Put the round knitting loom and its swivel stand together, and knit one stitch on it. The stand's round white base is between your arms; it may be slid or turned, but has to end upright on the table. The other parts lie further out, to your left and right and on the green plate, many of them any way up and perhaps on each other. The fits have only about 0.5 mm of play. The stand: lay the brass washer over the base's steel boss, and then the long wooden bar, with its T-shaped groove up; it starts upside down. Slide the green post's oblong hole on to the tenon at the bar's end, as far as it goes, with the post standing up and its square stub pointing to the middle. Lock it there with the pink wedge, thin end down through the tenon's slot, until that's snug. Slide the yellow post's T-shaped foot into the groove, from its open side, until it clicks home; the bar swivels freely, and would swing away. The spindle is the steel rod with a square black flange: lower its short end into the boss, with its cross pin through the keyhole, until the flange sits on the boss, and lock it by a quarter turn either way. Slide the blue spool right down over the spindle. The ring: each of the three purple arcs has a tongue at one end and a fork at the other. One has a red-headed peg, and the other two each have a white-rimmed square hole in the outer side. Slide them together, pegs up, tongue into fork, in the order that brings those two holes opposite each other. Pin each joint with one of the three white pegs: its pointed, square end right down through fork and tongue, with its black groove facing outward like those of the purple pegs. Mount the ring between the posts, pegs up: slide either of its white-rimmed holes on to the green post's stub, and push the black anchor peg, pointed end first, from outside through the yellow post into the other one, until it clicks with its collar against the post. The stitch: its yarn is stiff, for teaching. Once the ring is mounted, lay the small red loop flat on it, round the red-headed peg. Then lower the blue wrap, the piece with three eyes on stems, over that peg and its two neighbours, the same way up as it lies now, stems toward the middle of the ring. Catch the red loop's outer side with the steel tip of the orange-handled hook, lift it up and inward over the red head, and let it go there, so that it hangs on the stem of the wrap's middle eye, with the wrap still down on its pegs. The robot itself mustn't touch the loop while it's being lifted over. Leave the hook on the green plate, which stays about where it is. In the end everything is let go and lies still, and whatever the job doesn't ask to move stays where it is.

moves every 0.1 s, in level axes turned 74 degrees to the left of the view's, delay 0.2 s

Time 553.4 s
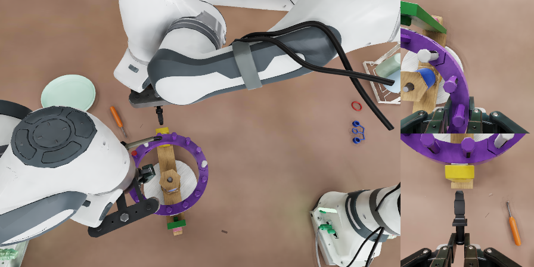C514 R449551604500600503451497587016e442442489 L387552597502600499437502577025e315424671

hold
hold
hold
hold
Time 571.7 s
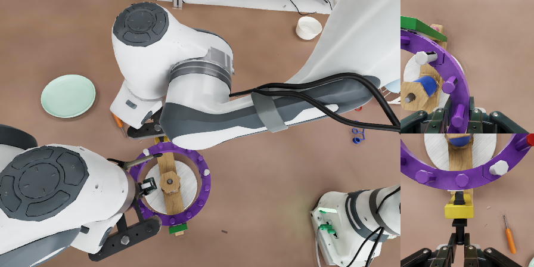C514 R436549599510599506451499587016e433435484 L381553593507600498436506577025e309425671

R502498504498497499490
R502497505
R503496506 L498501497
R503496506 L498501497
R504496505 L498501497
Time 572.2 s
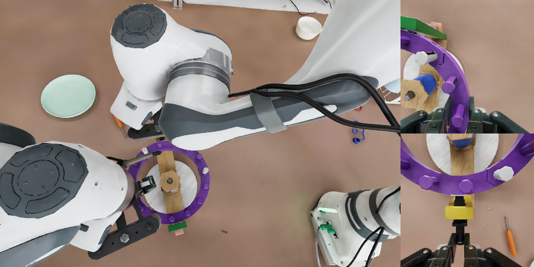C514 R436549598511599505450501587016e433435484 L382552594507600499435506576025e308425671

R504496505 L498501497
R504496504 L498501497
R504496504 L498501497
R504496504 L498501496
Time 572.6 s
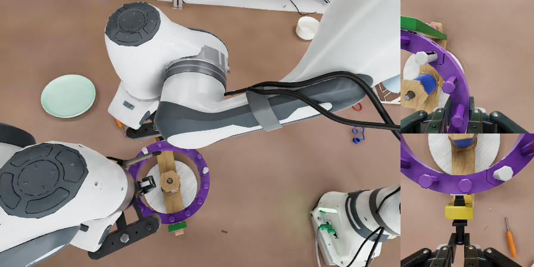C514 R436549599511599504449502586016e433436485 L382552594507600499435506576025e308425671

R503497503 L498501496
R503497502 L498501497
R503497502 L499501497
R503497502 L499501497
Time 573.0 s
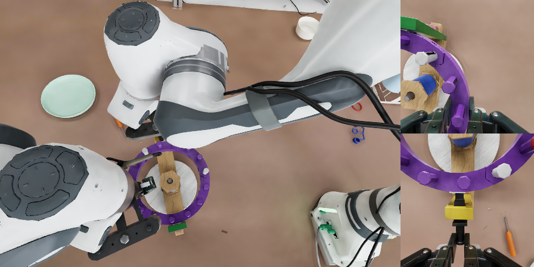C514 R436549599511599504449502586016e434436485 L382552594508600499436506577025e308425671

R503497502 L499501497
R503497502 L499501498
R503497502 L499501498
R503497502 L499501498
R503497502 L499501498
R503498502
R503498502
R503498502
R502498502
R502498501
R503499501
R503499500
R503499500
R503499500
R503499500
R503499500
R503499500
R503499500 L498500500500499500490
R503499500 L497500499
R503499500 L496500499500498499490
R503499500 L494499499500498498490
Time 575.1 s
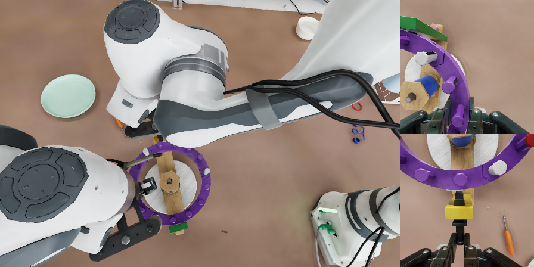C514 R436548600510599505449501586016e434436485 L381553593508600498435507576025e309425671

R503499500 L495499499
R503499500 L496499499
R503500500 L496499499
R503500500 L497499500
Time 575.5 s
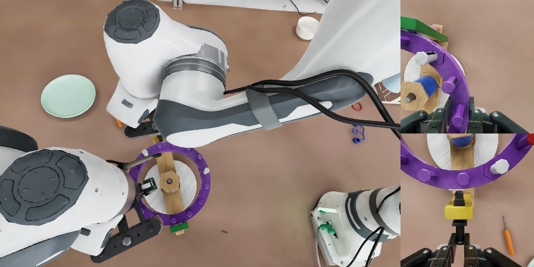C514 R436548600510599505449501586016e434436485 L381553593508600498434507575025e309425671

R503500499 L497499500
R503500499 L497499500
R503500499 L497499500
R503500499 L497499500
R503500499 L497499500
R503500499 L497499500
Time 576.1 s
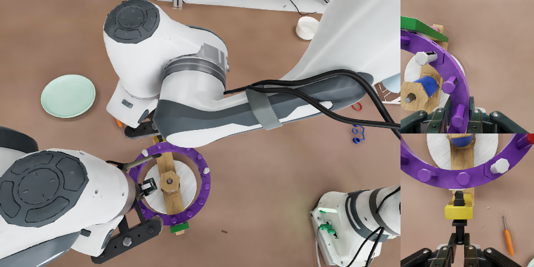C514 R436548600510599505448501586016e434436485 L381553593508600498433507574025e309425671

R503500499 L497499500
R503500499 L497499500
R503500499 L497499500
R500500499499500503490 L497499500
R497501498498499507490 L497499500
R496501498497499507490 L497499501
R495502497497498508490 L498498501
R495502497497497505490 L498498501
R494503496498497503490 L499498501
R493504496499498501490 L499498502
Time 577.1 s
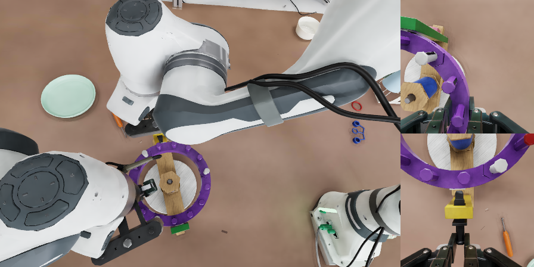C514 R435548600507600505448500585016e434436485 L380553593508600498433507574025e308425671

R492504495499499500490 L499498502
R491504494 L499498502
R490504493499501500490 L499498502
R489505492499501502490 L499498502
R488505491498502503490 L500498502
R487505490497502504490 L500498502
R486505490496501505490 L500498502
R486506490496500505490 L500498502
R486506490496499505490 L500498502
R486506490497499504490 L500498502
R486506490498499503490 L500499502
R487506490498500503490 L500499502
R487506490498500503490 L500499502
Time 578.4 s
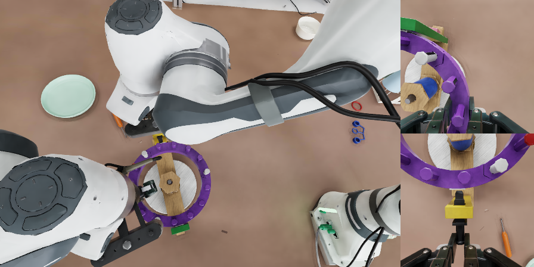C514 R435547600507600505447500585016e435436484 L380553592509600498434508575025e308426671

R489506491498500502490 L500500502
R492506493 L500500502
R494505494 L500500502
R494505494 L500500502
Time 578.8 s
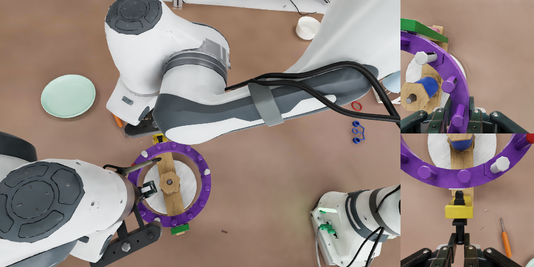C514 R435547600507600505447500585016e435436484 L380552592510599498435508575025e307426671

R494505494 L500500502
R494505494 L501500502
R494505494 L501500502
R494505494 L501500502
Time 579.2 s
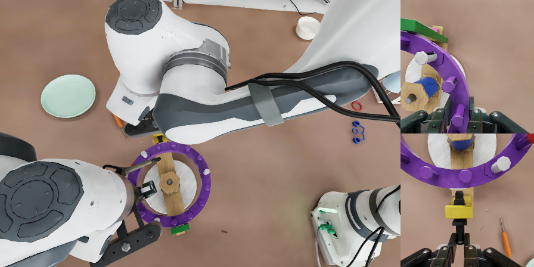C514 R435547600507600505447500585016e435436484 L380552593510599498434508575025e307426671

R494505494 L501500502
R494505494 L501500502
R494505495 L501500502
R494505495
R494505495
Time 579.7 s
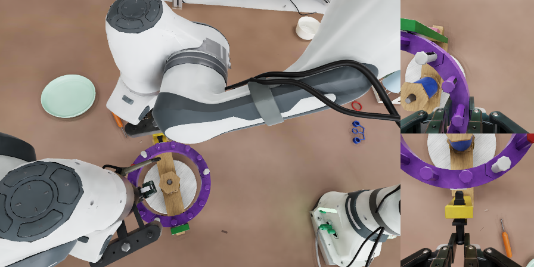C514 R435547600506600505448499585016e435436484 L380552593510599498434508575025e306426671

R495504495
R495504496
R495504496
R495504496
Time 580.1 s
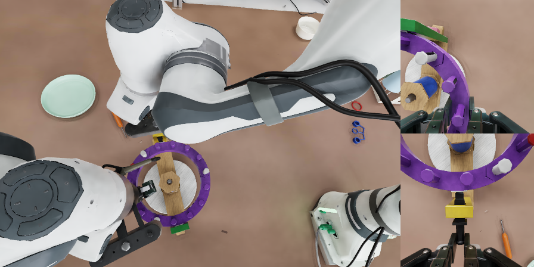C514 R434548599506600504448499585016e434436484 L380552593510599498434508574025e306426671

R495504496
R496504496
R498503497
R498503497
R498503497
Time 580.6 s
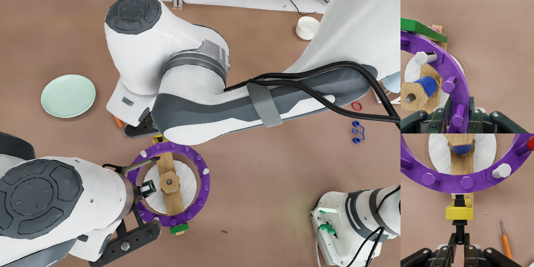C514 R433548599506600504447500585016e434436485 L380552593510600498434508575025e306426671

R499503497
R499503498
R500502498
R502501500
R502501500
R502501500
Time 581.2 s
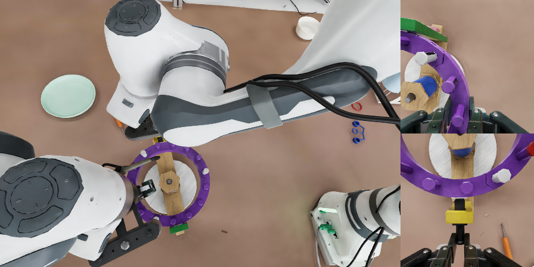C514 R433548598505600503447500585016e434436485 L380552593510600498434508575025e306426671

R502501500
R502501500
R502501500
R502501500
R502501500
hold
R502501500501500499520 L500500499500500500522
R502501500501500499520 L500500499500500500522
R502500500501500499520 L500500499500500500522
R502498502501500499512 L500501500501499500515
R503494506 L500502502
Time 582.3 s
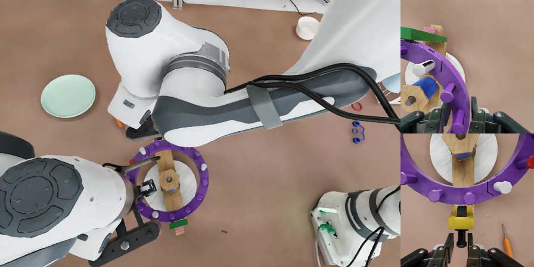C514 R433549598505600503447500585024e434436485 L380552593510600498434508575032e306426671

R504493507 L501502503
R504493506 L502502504
R503495504 L503502504
R502496503 L503502503
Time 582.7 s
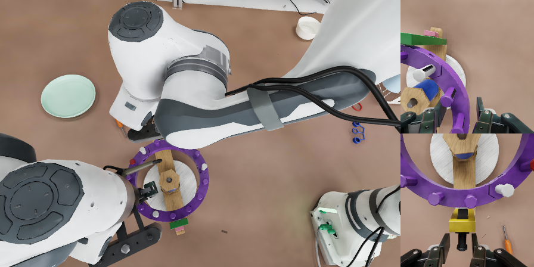C514 R432550597505600503447500585035e434436484 L379552592510599498435508576047e306426671

R501498503 L502501503
R500500502
hold
R498485500
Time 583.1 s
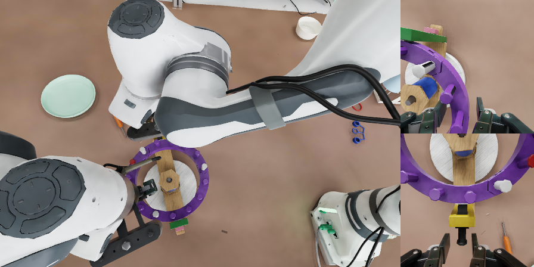C514 R433548598506600504447500585035e434436484 L380552593509600499434507575047e306426671

R497469500
R510463485500503501500 L499485500
R522462468499506501500 L497470500
R539473446498511502500 L509454501498500501500
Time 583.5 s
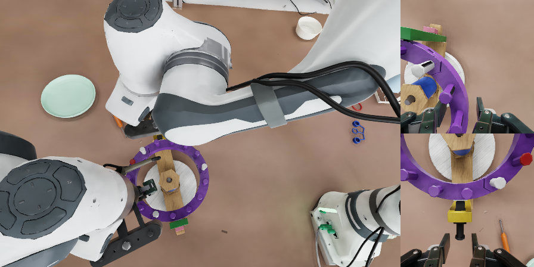C514 R434545599507600505448499585035e433435483 L380552593509600499434507574047e306426671

R549485429498513503500 L521443503497501501500
R553494417498515503500 L544448511494501504500
R554498414498516503500 L560457517492502507500
R552500414500517502500 L571473526490502511485
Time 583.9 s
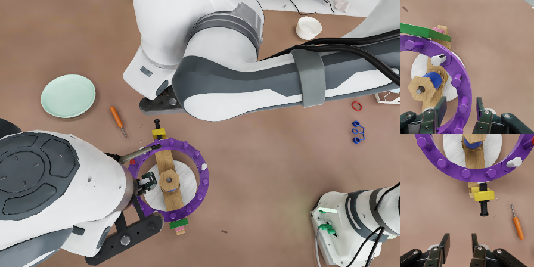C514 R446536589507600504458500591035e432429473 L383542593507600499432506573047e304426674

R549500415501517502500 L576486530489502515485e570479502
R546501416502518502527 L575501533488502518486e587478505
R545502416502518502527 L572511532486502520500
R544503417502518502527 L568523534485502521500
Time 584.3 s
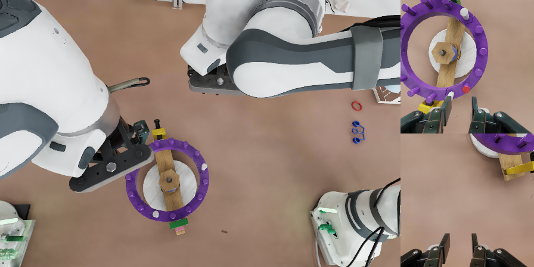C514 R465536565507600500477502597035e427422459 L404531603501600491430507571033e311424674

R542503417502518503514 L565529536485502520500
R541505418503519503500 L560536540485502519500
R539506420504519503500 L555541542485502518500
R538507420504519502500 L548549543486502517500
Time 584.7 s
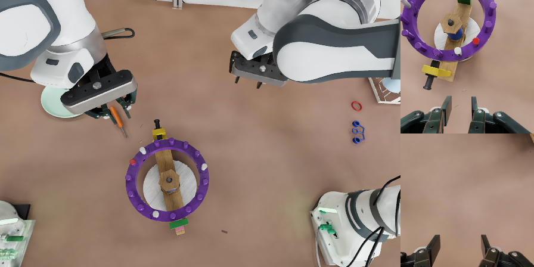C514 R482537541506600497497503600063e421420449 L424535618485597479428504569032e335420677

R536508421504519502500 L543555543486502515500
R535509421504519502500 L535563541487502513500
R534510422504519502500 L528569539488502512500
R533512422504518502500 L519569532490503510500
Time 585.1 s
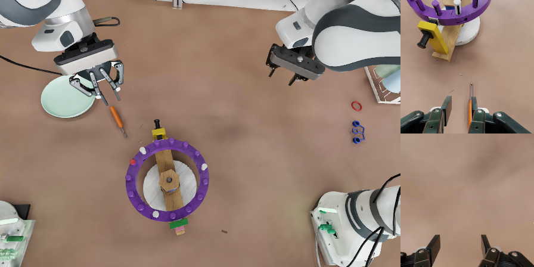C514 R497539516505600496519503598063e417419442 L439548635471590468426501568032e360424684

R533513422504518501500 L513567525491503508500
R532515421504518501500 L504555507493503505500
R532516420503518501500 L498545493495503502500
R532518420502517500500 L497530488497503500500
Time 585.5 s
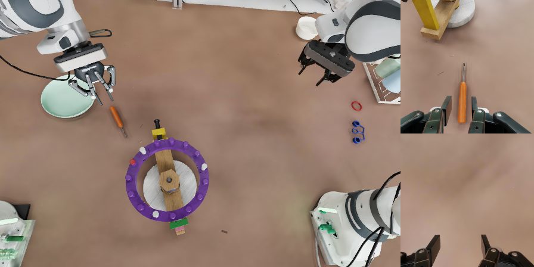C514 R509543491502600497540502591063e417419439 L444566647462584460426498567032e378432691

R532521420502517500500 L497517489498503499500
R532526421501516501500 L499510491499503498500
R532530421501516501500 L501507493499502498500
R532534421501516501500 L500507494499502498500
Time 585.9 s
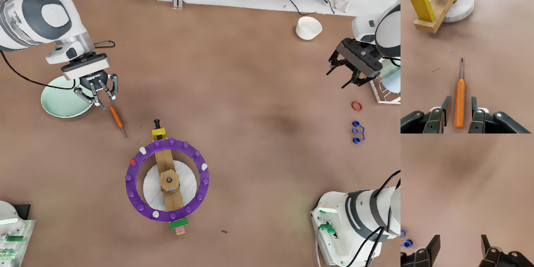C514 R520546466502600499559500581063e420419437 L443573646459582459426498568032e385436693

R534536421501516501500 L500508495499502498500
R534539422501515502500 L499508495
R533541423501514502500 L498507496
R530543431501512502500 L497506498
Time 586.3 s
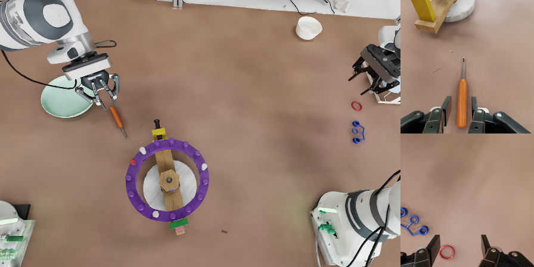C514 R527554444502600499572499570063e427419436 L444573646460582459427499568032e385436693

R527544437502511501500 L498504500
R521543460502507501500 L498502501
R515542478502503501500
R510530493
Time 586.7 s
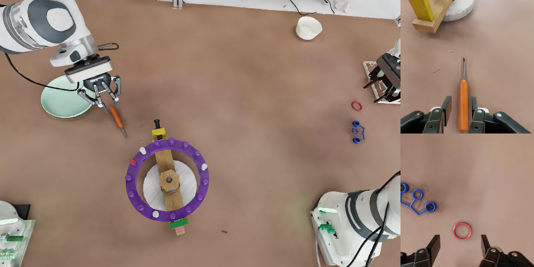C514 R534566419500600499582501557063e444423435 L443575645460582459428500569032e386437693

R507518500 L500498501
R506508502 L500498501
R505502503 L500498501
R504501502 L500498500
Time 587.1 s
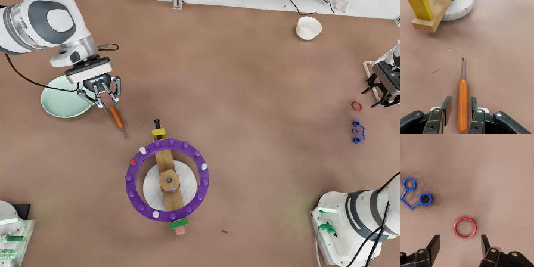C514 R536574415499600499583502556063e453427436 L443576645460582459428499569032e386437693

R502502501 L500498500
R500502500 L500498499
R500503500 L500498499
R500502500 L500498499
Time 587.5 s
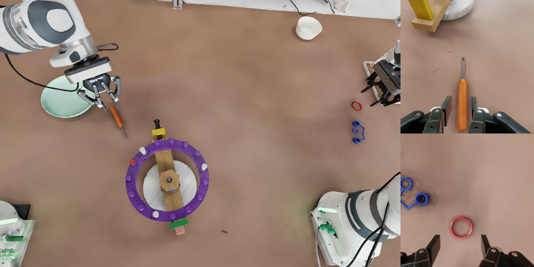C514 R537574415500600500583500556063e454427436 L443576645460582459428499569032e386437693

L500498499
L500498499
L500498500
L499498500
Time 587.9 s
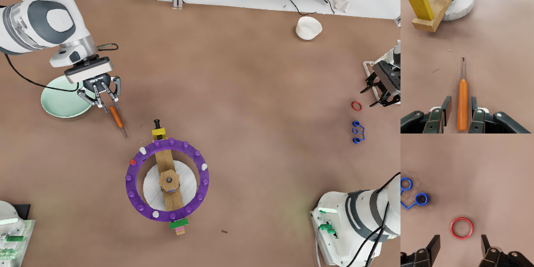C514 R537575415499600500583500556063e454427436 L443576645460582459428500569032e386437693

L499498500
hold
hold
hold
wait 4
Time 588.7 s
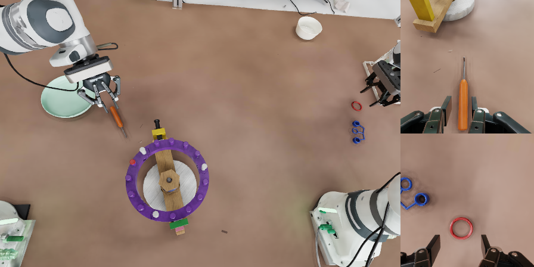C514 R538575415499600500583500556063e454427436 L443575645460582459428500569032e386437693

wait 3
R500510499
R499519498
R499520497
R499523498
